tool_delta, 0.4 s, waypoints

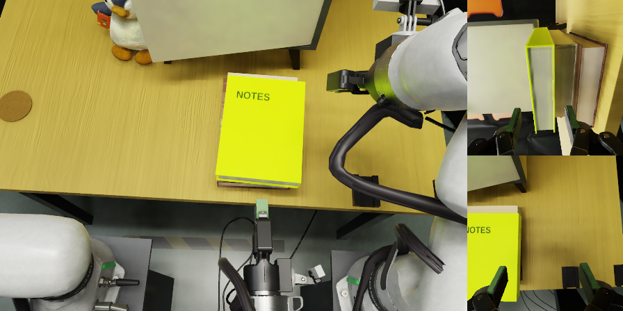R 224 561 335, 2 90 44, 100 0 -6, 90. L 56 762 176, -1 0 100, 0 100 0, 60. Camera 863, 0 94 35, 100 0 0

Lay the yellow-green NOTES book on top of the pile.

done
